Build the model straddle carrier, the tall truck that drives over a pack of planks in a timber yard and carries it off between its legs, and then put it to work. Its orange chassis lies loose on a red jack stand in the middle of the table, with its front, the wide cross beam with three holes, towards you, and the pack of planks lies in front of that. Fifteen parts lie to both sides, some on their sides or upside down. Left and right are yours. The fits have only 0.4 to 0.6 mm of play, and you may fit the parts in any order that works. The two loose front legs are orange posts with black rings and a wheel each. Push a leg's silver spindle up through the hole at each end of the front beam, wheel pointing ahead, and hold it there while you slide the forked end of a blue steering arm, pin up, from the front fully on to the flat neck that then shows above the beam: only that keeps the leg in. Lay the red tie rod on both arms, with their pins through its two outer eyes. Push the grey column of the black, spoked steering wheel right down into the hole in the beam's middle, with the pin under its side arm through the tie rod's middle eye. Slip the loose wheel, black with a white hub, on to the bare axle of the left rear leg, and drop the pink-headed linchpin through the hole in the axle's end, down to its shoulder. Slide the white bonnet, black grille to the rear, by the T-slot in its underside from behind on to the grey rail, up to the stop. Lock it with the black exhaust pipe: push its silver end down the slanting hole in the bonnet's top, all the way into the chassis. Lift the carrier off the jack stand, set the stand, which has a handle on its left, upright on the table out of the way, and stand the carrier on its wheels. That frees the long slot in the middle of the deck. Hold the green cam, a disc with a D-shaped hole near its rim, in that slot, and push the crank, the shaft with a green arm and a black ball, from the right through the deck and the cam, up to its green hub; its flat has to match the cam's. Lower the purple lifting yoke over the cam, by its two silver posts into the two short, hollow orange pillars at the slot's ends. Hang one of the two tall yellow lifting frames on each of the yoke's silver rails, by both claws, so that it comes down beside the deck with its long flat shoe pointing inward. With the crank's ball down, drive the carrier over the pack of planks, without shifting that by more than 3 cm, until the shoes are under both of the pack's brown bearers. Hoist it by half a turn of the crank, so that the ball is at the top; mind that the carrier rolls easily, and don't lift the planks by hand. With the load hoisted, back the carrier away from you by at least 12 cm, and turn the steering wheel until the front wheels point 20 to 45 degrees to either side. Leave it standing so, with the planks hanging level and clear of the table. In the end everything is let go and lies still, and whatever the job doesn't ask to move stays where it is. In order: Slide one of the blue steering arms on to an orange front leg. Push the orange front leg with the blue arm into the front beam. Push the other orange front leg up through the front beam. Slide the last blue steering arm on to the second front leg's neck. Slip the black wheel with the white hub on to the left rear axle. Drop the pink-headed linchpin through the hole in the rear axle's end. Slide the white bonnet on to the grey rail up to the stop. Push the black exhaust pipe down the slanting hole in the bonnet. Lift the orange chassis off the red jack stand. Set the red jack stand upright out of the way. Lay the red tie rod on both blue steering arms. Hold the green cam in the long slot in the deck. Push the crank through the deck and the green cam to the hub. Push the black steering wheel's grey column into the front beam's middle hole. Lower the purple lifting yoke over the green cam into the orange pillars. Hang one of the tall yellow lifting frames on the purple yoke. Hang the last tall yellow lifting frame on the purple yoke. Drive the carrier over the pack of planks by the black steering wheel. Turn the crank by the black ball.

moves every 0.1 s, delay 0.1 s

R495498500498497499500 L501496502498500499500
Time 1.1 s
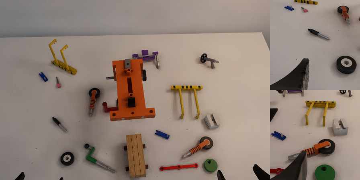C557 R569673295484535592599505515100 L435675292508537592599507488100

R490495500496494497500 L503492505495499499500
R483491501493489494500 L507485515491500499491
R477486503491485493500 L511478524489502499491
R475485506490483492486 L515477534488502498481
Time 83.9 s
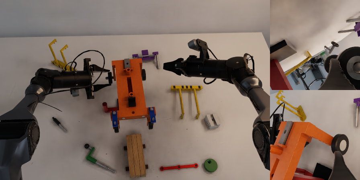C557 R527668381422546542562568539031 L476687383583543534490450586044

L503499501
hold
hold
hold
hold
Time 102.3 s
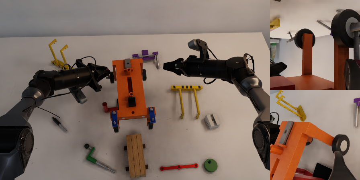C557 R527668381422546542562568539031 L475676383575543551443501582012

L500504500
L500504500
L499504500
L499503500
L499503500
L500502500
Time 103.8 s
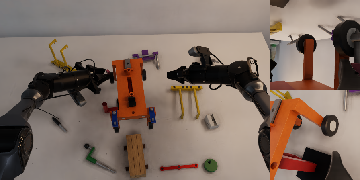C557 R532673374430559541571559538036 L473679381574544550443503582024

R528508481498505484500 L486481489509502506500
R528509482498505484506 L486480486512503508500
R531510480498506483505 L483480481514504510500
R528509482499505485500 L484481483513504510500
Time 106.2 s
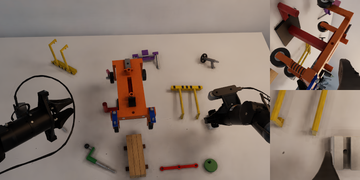C557 R568689344490590541597501522050 L454653336560541568501414551024

L503480477521506515500
L503480478521506515500
L503481478521506515500
L503482480520505515500
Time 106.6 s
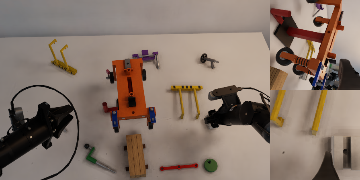C557 R568690343490591541598501522050 L455648328559537572519407532024

L504482480520505515500
L504482481520505515500
L503483482520505515500
L502487488515504511500
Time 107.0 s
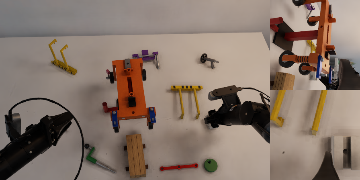C557 R568690343490591541598501522050 L456644322558532575536407512024

L502487489513503510500
L502488490512503509500
L502488489512503509500
L502491492510502507500
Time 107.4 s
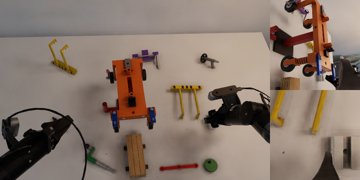C557 R568690343490591541598501522050 L457641318557528577546411498024

L502491492509502507500
L502491492509502507500
L502490492510502508500
L502491491510503508500
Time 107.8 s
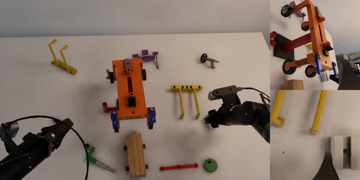C557 R568690343490591541598501522050 L457640316557526578552415490024

L501492493508502506500
L501494495505502504500
L501495497503501502500
L501496498503501502500
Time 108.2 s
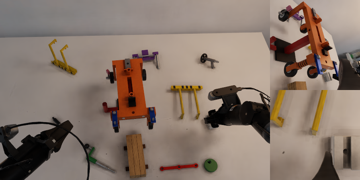C557 R568690343490591541598501522050 L457639314557524579557419484024

L501496498502501502500
L501496498
L501496498
L501497499
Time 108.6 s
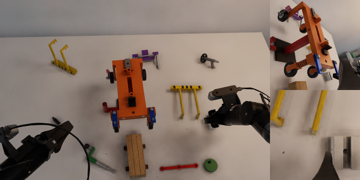C557 R568690343490591541598501522050 L458639314557524578557420483024

L500497500
L500498501
hold
hold
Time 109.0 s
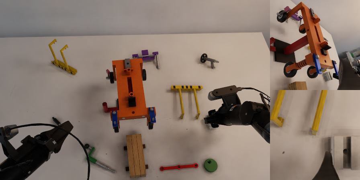C557 R568690343490591541598501522050 L458638314557524579558420482024

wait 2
R499508504
R499515508
R499515507
R498518507
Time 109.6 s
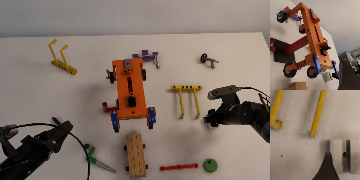C557 R568691345491590542598500522050 L458638314557524579558420482024

R498517507
R497517507
R498513505
R498510505
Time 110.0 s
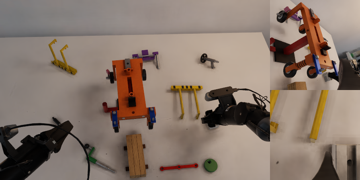C557 R567696346491590542598500522050 L458638314557524579558420482024

R499510505
R498511505
R498510505
R498509505
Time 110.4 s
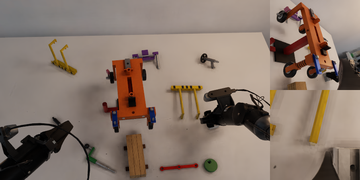C557 R567698347491590542598500522050 L458638314557524579558420482024

R499509505
R499507505
R499504504
R499502504
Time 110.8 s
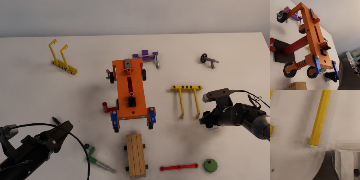C557 R567700348491591541598500522050 L458638314557524579558420482024

R499502503
R499502503
R499502504500500500494
R499501503500500500494
R499500502
hold
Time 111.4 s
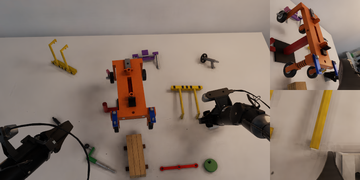C557 R567701348490591541597500522045 L458638314557524579558420482024

hold
hold
R500500500500500500460
R500500500500500500460
R500500500500500500465
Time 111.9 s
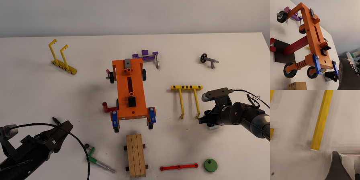C557 R567701349490591541597500522036 L458638314557524579558420482024

R500500500500500500465
R500500500500500500465
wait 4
R500490500 L504497501497500498500
R500480499 L509494501494500496500
R502472496501505504490 L516489502489501493500
R505466494502509507490 L521488503485502492500
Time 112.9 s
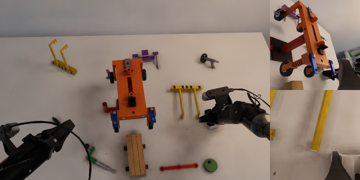C557 R566698349490591541598501522036 L460636314558525577556419484024

R506464490502514512490 L526486503482503491509
R504464487502517515490 L529489504479503490509
R498466483500518517490 L531490504478503490511
R494471479499518519490 L533491503478503491507
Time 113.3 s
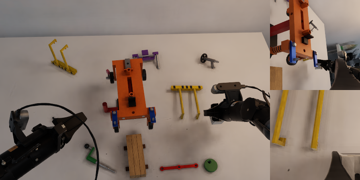C557 R567687347486588546599511508036 L469630314565531570546411497033

R488475478497517520490 L534490502479502492509
R485476478497517520490 L536490500479502492506
R479476479497516521490 L537489499480501492509
R476476479497516521490 L538489498480500493507
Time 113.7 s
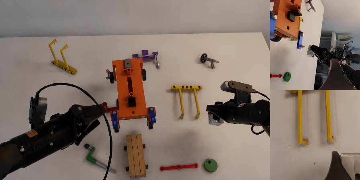C557 R564678342478585548595531489036 L481625315571539559536408517045

R470475480497514522490 L539488497481499493506
R467474480497513522490 L539487496482498493500
R475481485497509516490 L527492498488498495500
R475480486497508516490 L527493498488497495500
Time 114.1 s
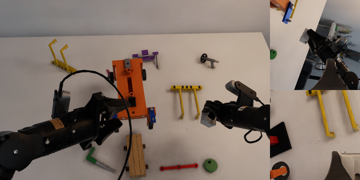C557 R555670337468580551582550474036 L493620313575544550529411535051

R472478485498508517490 L531492496487498495500
R476480487499507514490 L527493497489498496500
R474477487499507516490 L530495496488497496500
R473475486499508517490 L534496493487497496500
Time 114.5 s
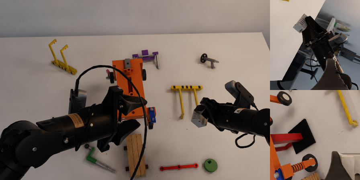C557 R547663334460575553571562466036 L502617312577545546522415547051

R478478488499507515490 L530498494488498496500
R477475488499507517490 L517500498493498498500
R476471488500507518490 L507502501
R480475490501507515490 L503502501
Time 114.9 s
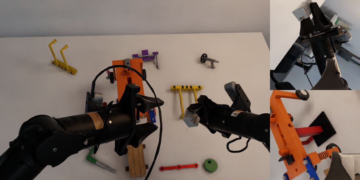C557 R540656331452568555557572460036 L510615310578547542517420557051

R480472488500507517490 L503503501
R480470487500508519490 L503503501
R484476489499506515490 L502503501
R485474489499507517490 L502502501
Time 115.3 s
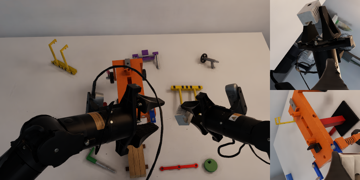C557 R533647328445559559540581456036 L511616310577547542518420557051

R484471488498507519490
R483465486498509522490
R485466486497508522490
R491475489498506517490
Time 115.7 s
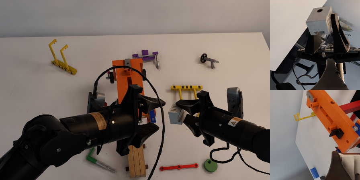C557 R527638324439550562519585451036 L511616310577548542518420557051

R494478491498506515490
R495480492498505514490
R496482492497505514490
R498486493498504511490
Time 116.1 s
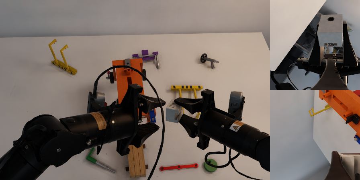C557 R524632322436542564502585447036 L511616310577548542518420557051

R498488493498504510490
R499489494498504509490
R500490494498503509490
R501491494498503508490
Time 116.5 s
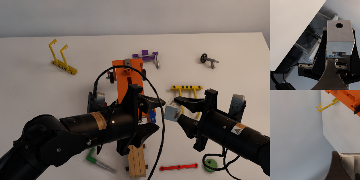C557 R523628320434537566491583445036 L511616310577548542518420557051

R500491494498503508490
R500491495498503508490
R501494496500502505490
R502497497
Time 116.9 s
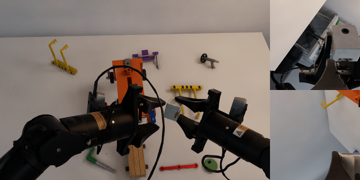C557 R522625319434533567483580443036 L511616310577548542518420557051

R502499497
R502499497
R501498497
R501498498
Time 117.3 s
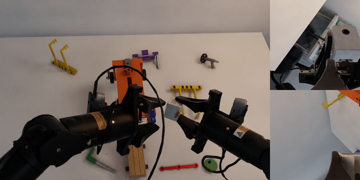C557 R523625319434533567481580443036 L511616310577548542518420557051

R501498499
hold
hold
hold
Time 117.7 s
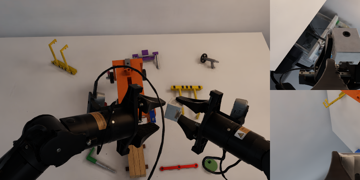C557 R523625319433532568481580444036 L511616310577548542518420557051

hold
L505504504
L509507508
L511508509501501500500
L511507507
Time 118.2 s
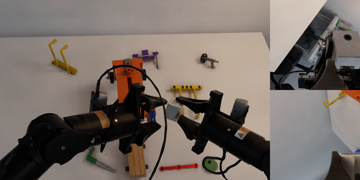C557 R523625319433532568481580444036 L512618312577548543518420557051

L510504505
L509503503
L508502503
L506501502
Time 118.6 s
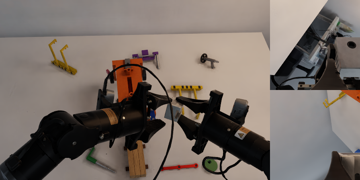C557 R523625319433532568481580444036 L515620314577548543519420557051

L506501502
L507501501
L506501500
L504500500
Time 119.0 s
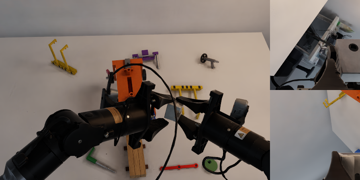C557 R523625319433532568481580444036 L517621315577548542519420556051

hold
hold
hold
L500499499500500499493
L500499499500500499493
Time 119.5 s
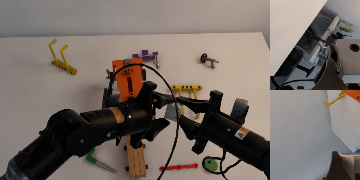C557 R523625319433532568481580444036 L518621315577548542519420556050

L500499499500500499495
hold
hold
hold
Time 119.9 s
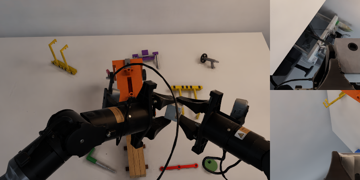C557 R523625319433532568481580444036 L518620315577547542518419556045

L499501499500500500460
L500500499500500500460
L500499499500500500466
L500499499500500500466
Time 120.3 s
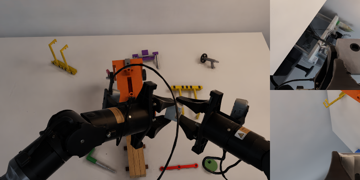C557 R523625319433532568481580444036 L518621315577547542518420556036

L500499499500500500466
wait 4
R500501499499500500516
R500501500499500500516
R500500500500500500514
L498499502
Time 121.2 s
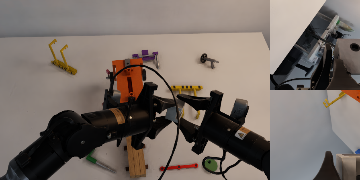C557 R523625319433532568481580444050 L518621314577547542518420557036

L498500502
L498500502
hold
R506498494
R511495488
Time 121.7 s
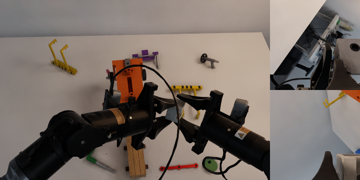C557 R523624318433531568481580444050 L518621314578547542519420556036

R516494483
R517495482
R514499485501500497500
R511501489503500495500
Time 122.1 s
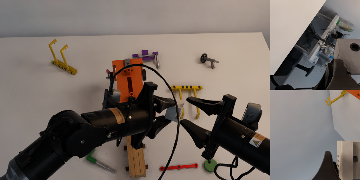C557 R527621314433530568480581445050 L518621315577547542519419556036

R511503491507500491500 L500502504502500502490
R513503491511501488500 L500505509504501505490
R515506491515501485500 L498510519508501511490
R516507493517501484500 L497515527511502516490
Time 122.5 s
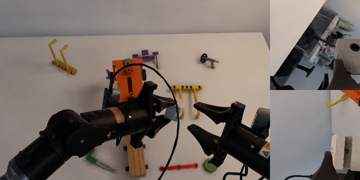C557 R531620310435530570488587452050 L518621315577548543520419554036

R512517501519502484500 L495521534513502520490
R507526507519503485500 L493524537513502521490
R504533517518505486500 L492523536512502521490
R503534523516507487500 L492521535511501520490
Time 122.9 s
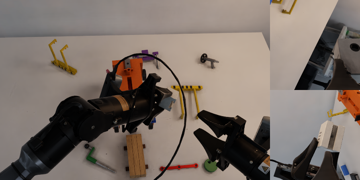C557 R534626309440525576502595470050 L516625325568556548537418543036

R503529523513507489500 L493517530509501517490
R503530526512508487500 L491516533509500517490
R503531528513508484500 L488516538510499519490
R503523522510507488500 L491513530508499515490
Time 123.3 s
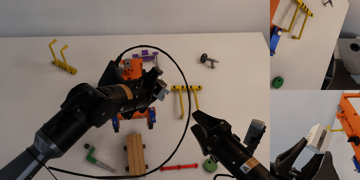C557 R535636316449520583513598484050 L513630335558562553552422534036

R503520520510506488500 L489513533509498516490
R502520519511505486500 L487512537510498516490
R501516516510504487500 L489510532509498514490
R499517514511502486500 L487509535510497515490
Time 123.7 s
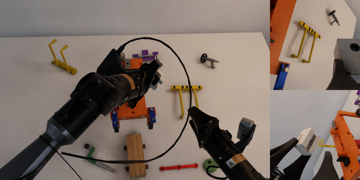C557 R536643323457517589524597493050 L509633345547565560563428528036

R497519514512502484500 L486508538511497516490
R497515511511501487500 L489506533509497514490
R494516509511499486500 L487507535510497515490
R492519509512498484500 L485507539511496516490
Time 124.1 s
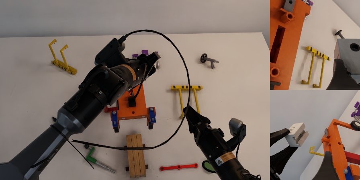C557 R535649328462514591538593502050 L506635355536564568573435523036

R492517506510498486500 L488506532510497513490
R488520504511495486500 L487507535511497515490
R484523502513493485500 L486507539512497517490
R487519500510494488500 L490505532510498513490
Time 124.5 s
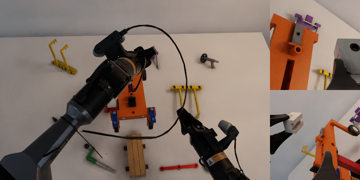C557 R532655330461509591551585513050 L501637366524562575581445519036

R492510498506496493500 L490508533510498515490
R497503498503498497500 L490510536511498517490
R499503499 L489516540512499521490
R499504499 L489522540512500523490
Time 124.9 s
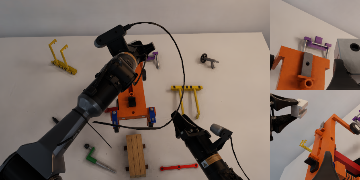C557 R530658330457506590556581521050 L497640376512557581589458516036

R499504498 L491527535509501523490
R500503498 L494526529507501521490
R500502499 L497520521505502516490
L497517516504502513490
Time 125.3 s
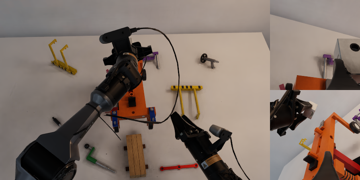C557 R530659330457506590556580522050 L493649386499553585597479514036

L499514512503502511490
L500513511503502509490
L500512509503501508490
L501510508502501506490
